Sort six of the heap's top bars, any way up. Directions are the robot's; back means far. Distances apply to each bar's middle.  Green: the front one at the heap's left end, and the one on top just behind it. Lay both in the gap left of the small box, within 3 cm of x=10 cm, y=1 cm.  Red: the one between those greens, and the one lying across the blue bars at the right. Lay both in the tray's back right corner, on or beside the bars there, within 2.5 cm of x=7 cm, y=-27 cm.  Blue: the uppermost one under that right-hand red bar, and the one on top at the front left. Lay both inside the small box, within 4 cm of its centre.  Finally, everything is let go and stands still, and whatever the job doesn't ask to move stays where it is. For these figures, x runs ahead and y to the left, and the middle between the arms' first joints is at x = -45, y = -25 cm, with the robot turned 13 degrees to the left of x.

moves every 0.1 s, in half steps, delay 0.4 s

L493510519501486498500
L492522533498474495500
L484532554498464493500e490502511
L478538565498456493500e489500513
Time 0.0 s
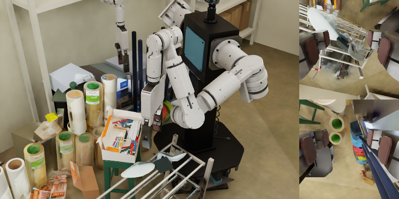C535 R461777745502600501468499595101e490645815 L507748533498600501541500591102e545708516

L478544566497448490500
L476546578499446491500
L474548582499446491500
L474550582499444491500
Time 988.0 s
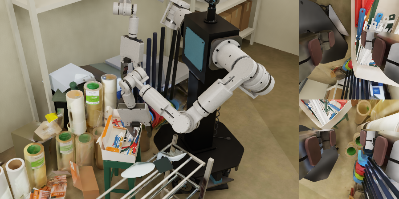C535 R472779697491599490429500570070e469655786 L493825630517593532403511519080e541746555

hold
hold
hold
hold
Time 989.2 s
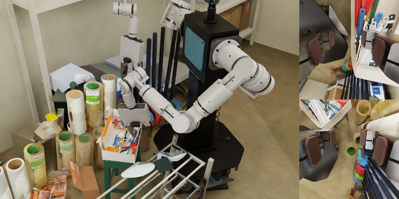C535 R472779697491599490429500570070e469655786 L493825630517593532403511519080e541746555

hold
hold
hold
hold
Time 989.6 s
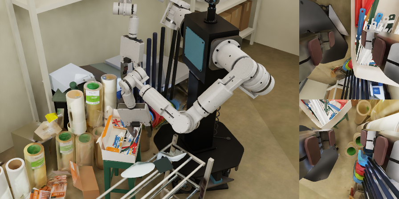C535 R472779697491599490429500570071e469655786 L493825630517593532403511519080e541746555

hold
hold
hold
hold
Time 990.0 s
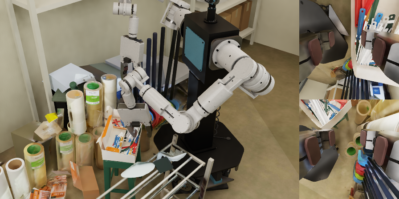C535 R472779697491599490429500570070e469655786 L493825630517593532403511519080e541746555

hold
hold
hold
hold
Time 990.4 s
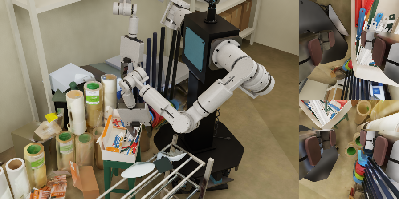C535 R472779697491599490429500570070e469655786 L493825630517593532403511519080e541746555

hold
hold
hold
hold
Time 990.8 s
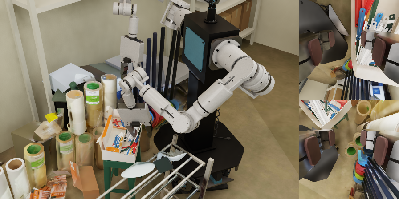C535 R472779697491599490429500570071e469655786 L493825630517593532403511519080e541746555

hold
hold
hold
hold
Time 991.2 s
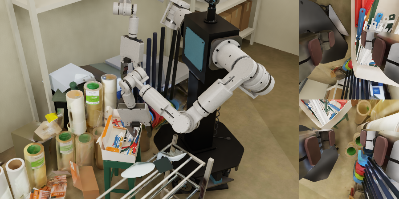C535 R472779697491599490429500570070e469655786 L493825630517593532403511519080e541746555

hold
hold
hold
hold
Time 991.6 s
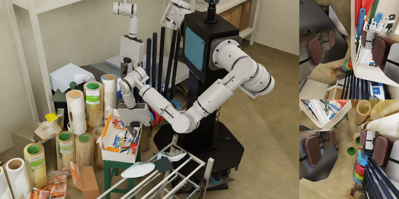C535 R472779697491599490429500570070e469655786 L493825630517593532403511519080e541746555

hold
hold
hold
hold
